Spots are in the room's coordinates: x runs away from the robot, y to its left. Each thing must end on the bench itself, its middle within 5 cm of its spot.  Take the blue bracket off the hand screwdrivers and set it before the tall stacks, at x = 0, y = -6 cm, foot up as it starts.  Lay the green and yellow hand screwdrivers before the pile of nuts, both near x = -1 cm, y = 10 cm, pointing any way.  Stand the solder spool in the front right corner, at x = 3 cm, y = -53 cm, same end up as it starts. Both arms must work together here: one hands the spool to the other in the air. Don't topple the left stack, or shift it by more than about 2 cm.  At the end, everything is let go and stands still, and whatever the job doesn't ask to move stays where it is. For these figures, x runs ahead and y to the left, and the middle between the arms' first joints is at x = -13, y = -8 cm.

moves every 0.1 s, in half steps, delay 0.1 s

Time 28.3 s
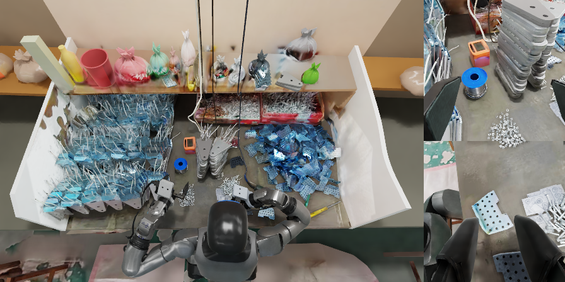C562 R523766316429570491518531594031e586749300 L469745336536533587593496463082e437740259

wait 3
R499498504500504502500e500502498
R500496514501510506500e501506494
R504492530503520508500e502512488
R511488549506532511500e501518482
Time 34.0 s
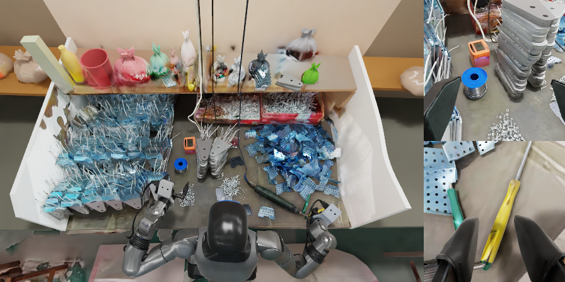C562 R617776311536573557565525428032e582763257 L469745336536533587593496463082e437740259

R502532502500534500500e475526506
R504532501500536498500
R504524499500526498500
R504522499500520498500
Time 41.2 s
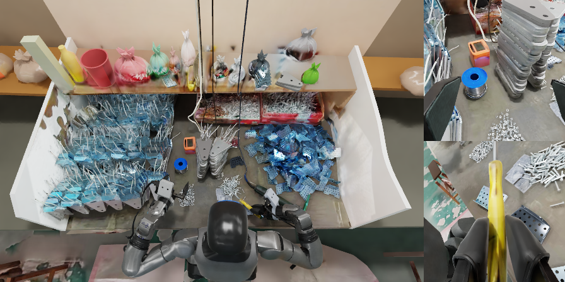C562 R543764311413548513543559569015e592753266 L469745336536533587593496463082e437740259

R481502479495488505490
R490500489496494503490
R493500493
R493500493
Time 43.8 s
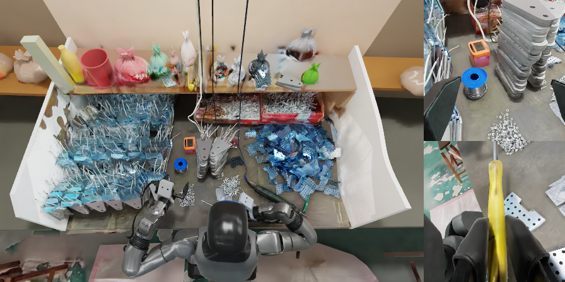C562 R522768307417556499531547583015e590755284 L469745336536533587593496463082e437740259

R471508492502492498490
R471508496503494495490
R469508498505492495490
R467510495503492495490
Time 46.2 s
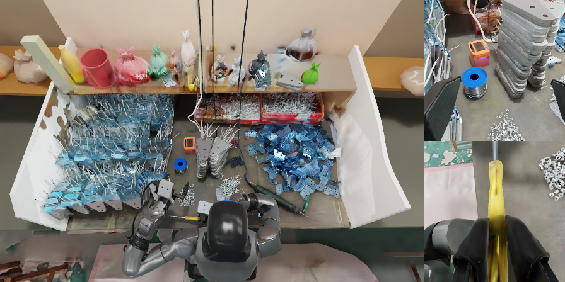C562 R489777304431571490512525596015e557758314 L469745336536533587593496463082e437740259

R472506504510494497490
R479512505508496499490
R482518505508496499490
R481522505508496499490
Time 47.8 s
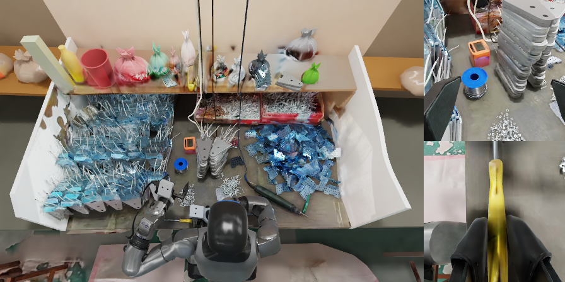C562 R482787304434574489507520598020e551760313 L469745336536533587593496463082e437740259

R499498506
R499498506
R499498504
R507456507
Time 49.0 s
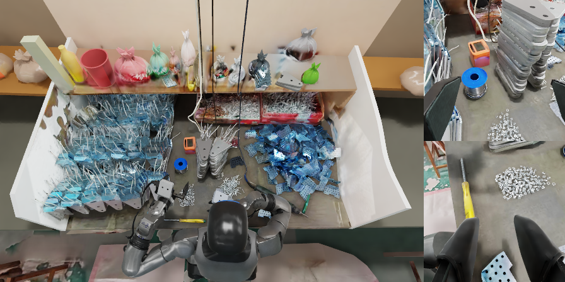C562 R502763314419558510527521594031e573756308 L469745336536533587593496463082e437740259

R568406551512528539500e581472431
R568406551512530539500
R569402557516532538500
R573402556515532536500
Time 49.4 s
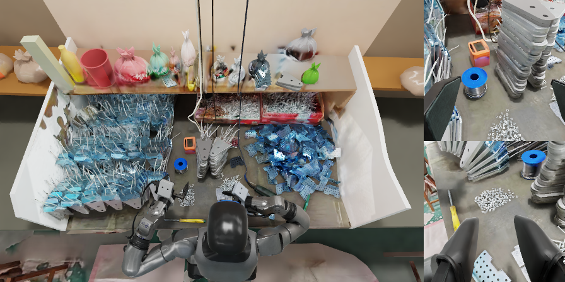C562 R516751321413541527539526588031e587753296 L469745336536533587593496463082e437740259

R577404555513532536500
R550432539512522525500
R523460521510510513500e510488484
R507482507507502503500e507486493
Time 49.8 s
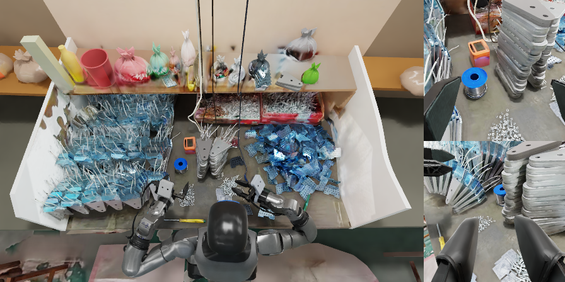C562 R526739327412524542548529583031e591752287 L469745336536533587593496463082e437740259

R505492507
R503494506
R503494508
R503494506
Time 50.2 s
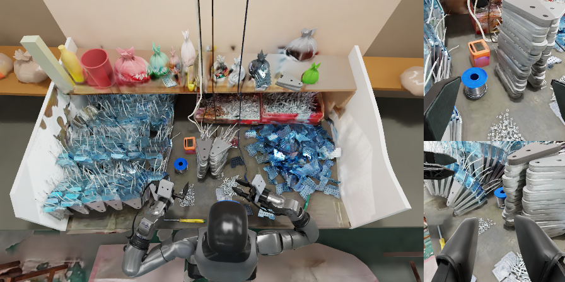C562 R526739327412523542547529583031e592751286 L469745336536533587593496463082e437740259

R503496506
R503496506
R503496508
R503496506
R503496506
R503496506
R505496507
R503496506
R503496506
R503496506
R505496505
R505496505
R503496506
R503496506
R503496506
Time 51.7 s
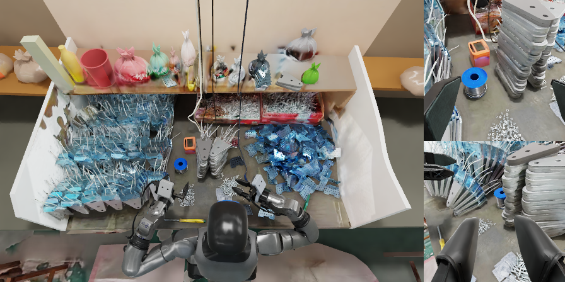C562 R526738328412522542547529583031e592751286 L469745336536533587593496463082e437740259

R503496506
R503496506
R503496506
R512500514500508500500e502498498
R541514534495522497500e502502486
R588534560489542492500e504508469
R638560573480560485500e501512455
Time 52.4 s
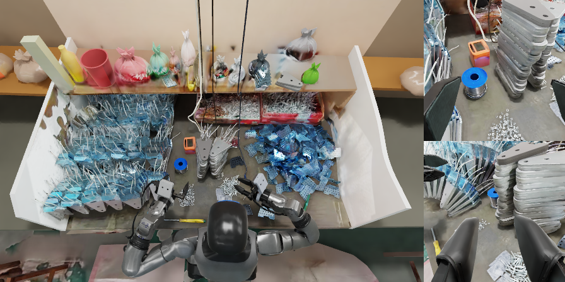C562 R531740331416524549554530579031e592752284 L469745336536533587593496463082e437740259

R684582568471576480500e502512443
R724598542460586476500e500508433
R749606500454590474500e498500430
R752604453448590475500e495496428
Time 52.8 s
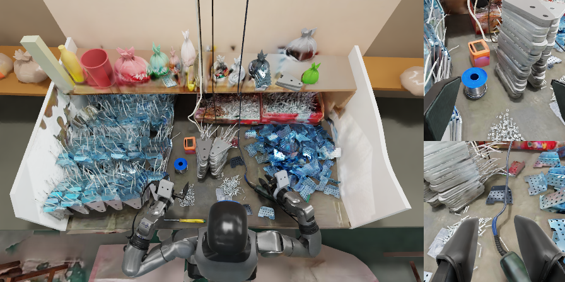C562 R562756340449547573586534538031e592753273 L469745336536533587593496463082e437740259

R735594411448586477500e494490430
R700572388451576483500e493486440
R652548391462560487500e493486453
R594524422475540492500e496490470
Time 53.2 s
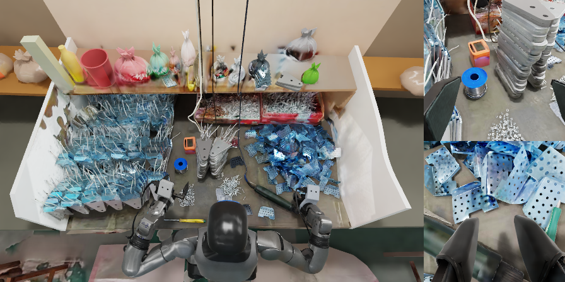C562 R599772326493574567595526481031e591752261 L469745336536533587593496463082e437740259

R545508459489518496500e498494486
R516500484496506499500
R507500493
R503500495
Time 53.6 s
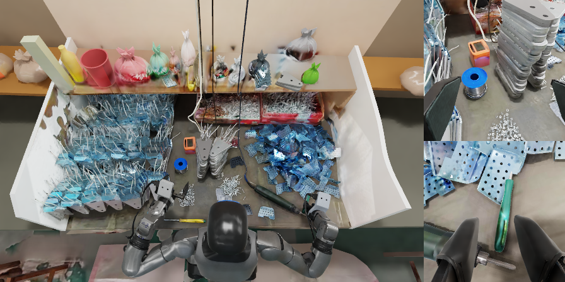C562 R607774319502579561592522468031e591751258 L469745336536533587593496463082e437740259

R502498498
hold
R501498496
R501498496
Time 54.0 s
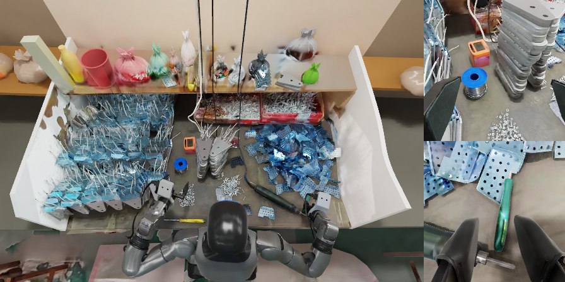C562 R607774319502579561592522468031e591751258 L469745336536533587593496463082e437740259

hold
R501498496
R501498496
R501500496
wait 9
R503510504500506500500
R505522507500510502500
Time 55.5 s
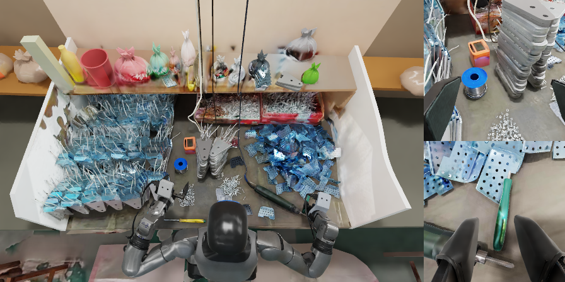C562 R607774319503579561592522467031e590751258 L469745336536533587593496463082e437740259

R503532510501512504500
R503524506501508504500e500492488
R505522507500508502500e502488488
R502524512503510504500
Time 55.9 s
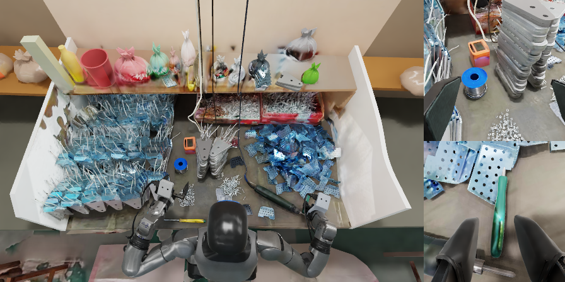C562 R608778319507579560589522461031e589753258 L469745336536533587593496463082e437740259

R501528518505512505500
R501524510503508506500
R503524506501508504500
R505528505500508502500
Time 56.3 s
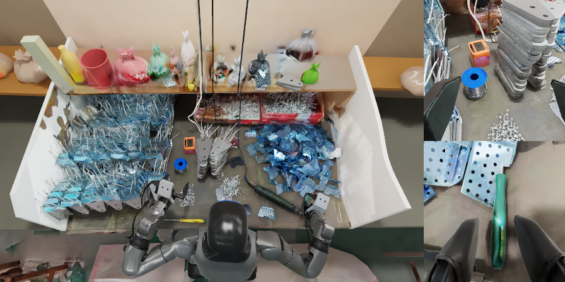C562 R609783321508579561586525456031e589754258 L469745336536533587593496463082e437740259

R503532508502508502500
R503524506500506500500
R501512504
R498506502
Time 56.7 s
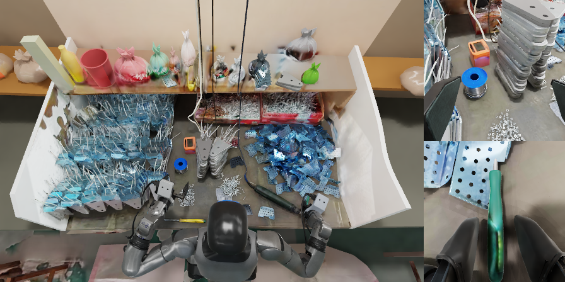C562 R609786322510578562584526453031e588756259 L469745336536533587593496463082e437740259

R498506498
R498506498
R498506498500500502468
R498506498498500500468
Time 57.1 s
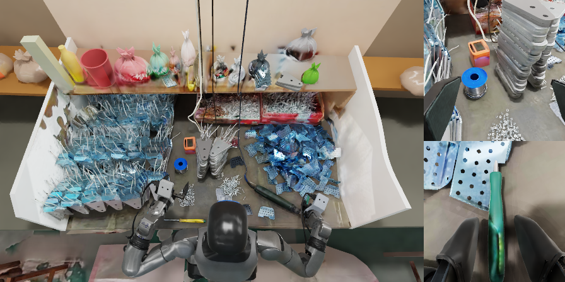C562 R610787322510578562584526453024e588757259 L469745336536533587593496463082e437740259

R498504500500500500483
R498504500498500500488
R496504501500498502488
R496504501500498502488
R502502490498486500490
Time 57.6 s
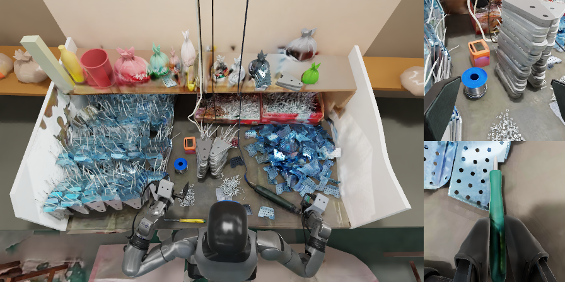C562 R610787322510578562584526453013e588756258 L469745336536533587593496463082e437740259

R507502481498474500490
R509502478500474500490
R511502480502474500490
R513502478500470500490
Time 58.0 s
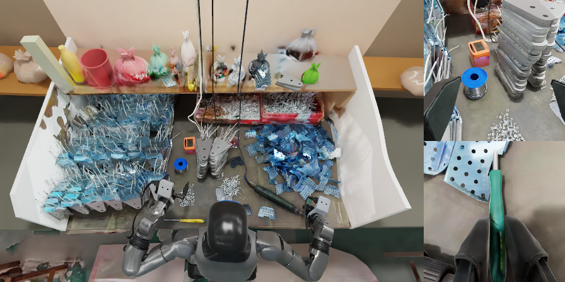C562 R611787319502578563589527464013e589751255 L469745336536533587593496463082e437740259

R515500476500470498490
R517500475500472498490
R516500473500472500490
R518500473500472498490
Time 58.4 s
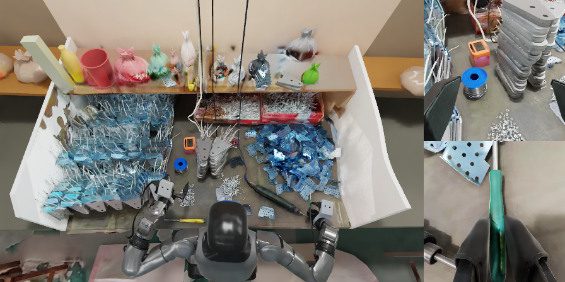C562 R613787314490578562594528480013e591745253 L469745336536533587593496463082e437740259

R515500478500480498490
R515500478502482498490
R517500475500482498490
R518500471500480498490
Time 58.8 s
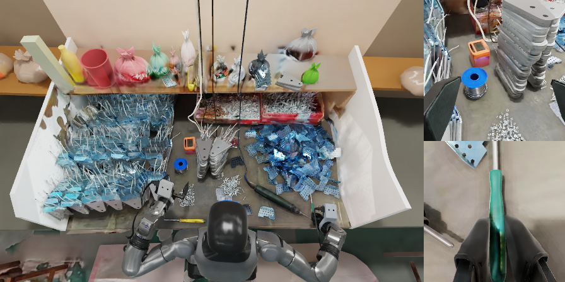C562 R616787310482578561596528493013e591742253 L469745336536533587593496463082e437740259

R518500471500482498490
R517496475500484498490
R515494478500486498490
R510470486500492500490
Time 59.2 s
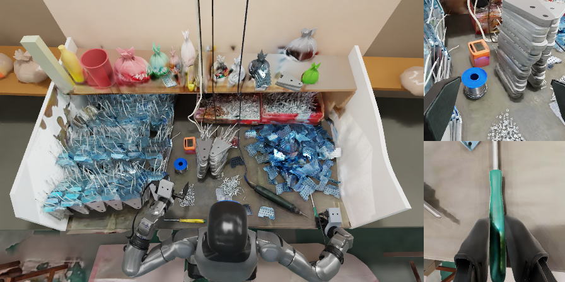C562 R618786306476577559596527503013e592741253 L469745336536533587593496463082e437740259

R507446491
R503426510
R500418526
R500400540
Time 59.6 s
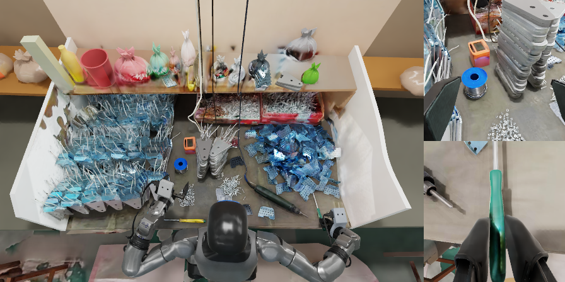C562 R620778304475579556596527505013e593735253 L469745336536533587593496463082e437740259

R501382546
R501414536
R501456520
R505488503
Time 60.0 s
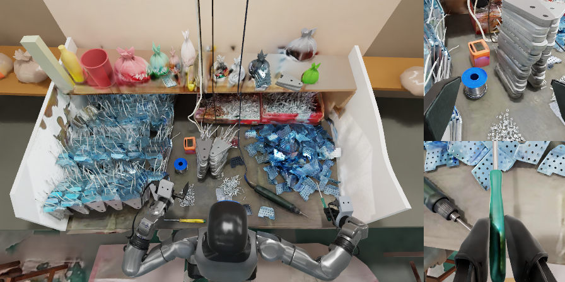C562 R620763310475579556596526506013e594728257 L469745336536533587593496463082e437740259

R502494502
R502496502
R502496502
R502496502
R502496502
R500496502
R500496502
R500496502
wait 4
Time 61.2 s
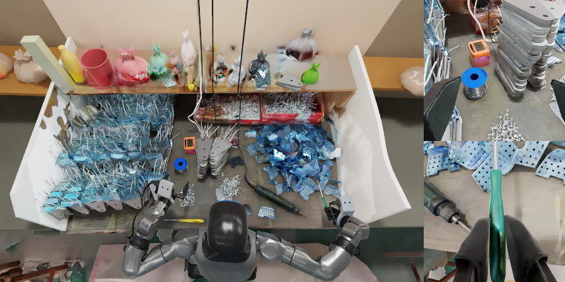C562 R620762311475578558596527506013e594728257 L469745336536533587593496463082e437740259

hold
R494502503500498502490e500502502
R476510514501494506490e500508502
R445520526504486516490e502520502
R411530537505478523490e503532504
R379534542506470529490e501542506
R349532545505460534490e502548512
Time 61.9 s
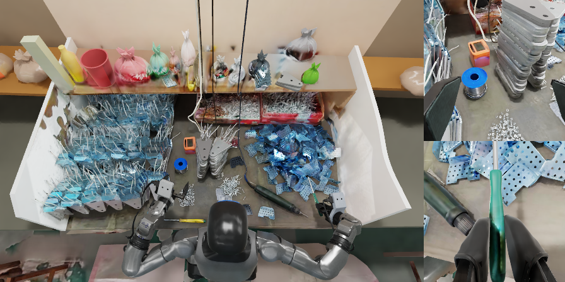C562 R610764316462572559592535516013e594732258 L469745336536533587593496463082e437740259

R322524538506452538490e501552520
R302514525504444538490e500554528
R290502505503436536490e497554535
R289490483504430530490e496552543
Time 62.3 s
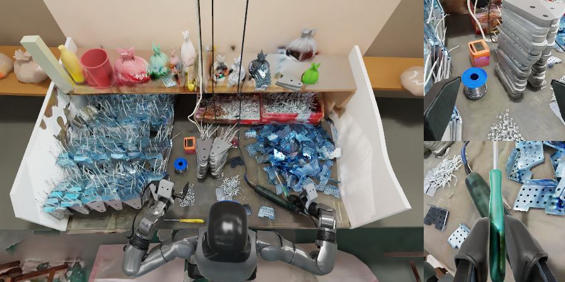C562 R581767325432556548574552544013e594742262 L469745336536533587593496463082e437740259

R300484459503428524490e495546547
R321480439505428518490e493538550
R349482425504432512490e491532548
R381486422503440508490e492524542
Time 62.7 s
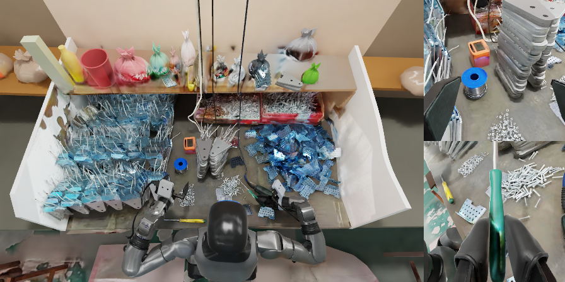C562 R548763321411543517541556572013e593750270 L469745336536533587593496463082e437740259

R415492430503452504490e493518533
R448498449500468502490e495510521
R473500470500482500490e498506510
R488502486500492500490
